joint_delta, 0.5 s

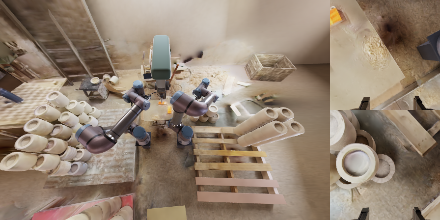R joints 50 -89 117 -118 -90 -84, 431 -422 469, 0 0 -100, -70 72 0, 61. L joints 55 -126 123 -86 -90 -96, 274 201 596, 0 0 -100, -88 48 0, 61. Camera -340 -8 1534, 51 -1 -86, -1 -100 0

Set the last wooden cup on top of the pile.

R702358596546500549499 L500500500500500500499
